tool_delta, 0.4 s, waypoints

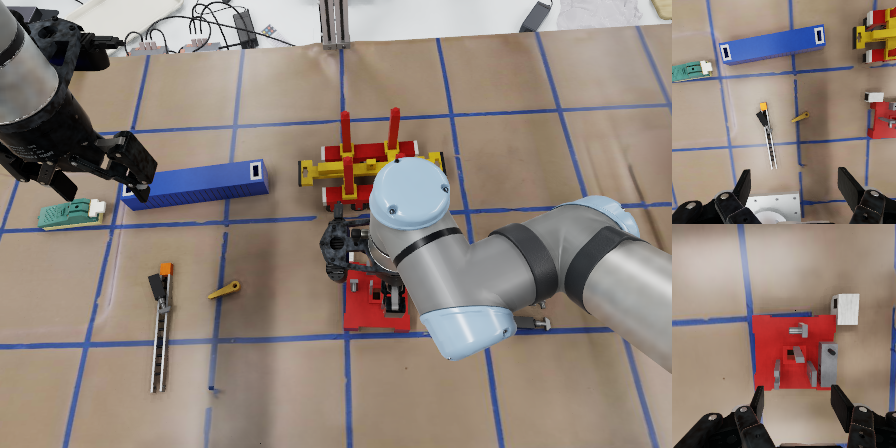R 50 683 202, 0 100 0, 4 0 100, 69. L -298 445 245, -3 100 -7, 100 2 -4, 87. Camera 797, -5 91 41, 100 6 0

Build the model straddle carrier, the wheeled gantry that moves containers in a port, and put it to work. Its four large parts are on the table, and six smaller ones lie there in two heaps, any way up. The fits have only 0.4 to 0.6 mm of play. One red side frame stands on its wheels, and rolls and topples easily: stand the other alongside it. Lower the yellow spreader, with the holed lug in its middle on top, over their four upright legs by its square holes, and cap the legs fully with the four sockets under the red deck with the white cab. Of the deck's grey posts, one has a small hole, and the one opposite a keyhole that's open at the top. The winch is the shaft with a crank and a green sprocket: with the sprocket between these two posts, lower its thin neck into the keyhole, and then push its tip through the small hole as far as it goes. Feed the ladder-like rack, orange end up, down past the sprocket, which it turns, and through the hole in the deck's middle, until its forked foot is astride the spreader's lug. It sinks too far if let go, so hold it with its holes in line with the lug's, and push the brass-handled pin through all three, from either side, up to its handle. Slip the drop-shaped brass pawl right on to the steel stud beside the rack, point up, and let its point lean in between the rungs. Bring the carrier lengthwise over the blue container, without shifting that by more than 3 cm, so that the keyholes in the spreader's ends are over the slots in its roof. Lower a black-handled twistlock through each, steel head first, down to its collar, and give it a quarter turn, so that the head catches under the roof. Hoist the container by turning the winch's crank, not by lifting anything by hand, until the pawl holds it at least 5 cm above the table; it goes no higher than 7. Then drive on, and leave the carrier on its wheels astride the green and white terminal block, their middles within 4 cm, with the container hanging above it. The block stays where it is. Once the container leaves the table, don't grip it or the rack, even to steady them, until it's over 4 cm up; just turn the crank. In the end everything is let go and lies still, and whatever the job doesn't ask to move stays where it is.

R499501541500500500499 L500500500500500500501
